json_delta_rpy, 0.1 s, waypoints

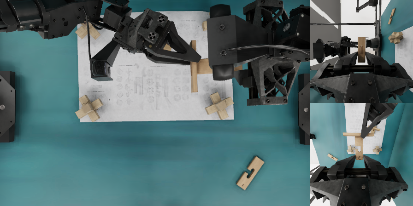R 79 -139 245, -1 25 -97, 100 4 0, 27. L 90 -58 233, -48 -88 0, 0 0 -100, 27. Camera -4 6 698, 2 0 -100, 1 -100 0

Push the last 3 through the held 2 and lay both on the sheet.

{"right": {"position": {"x": -9.7, "y": 1.7, "z": -2.4}, "rotation": {"roll": 0.0, "pitch": 0.0, "yaw": -0.2}, "grip": 0.00}, "left": {"position": {"x": -4.9, "y": -0.7, "z": 0.3}, "rotation": {"roll": 0.1, "pitch": 0.0, "yaw": -0.9}, "grip": 0.00}}
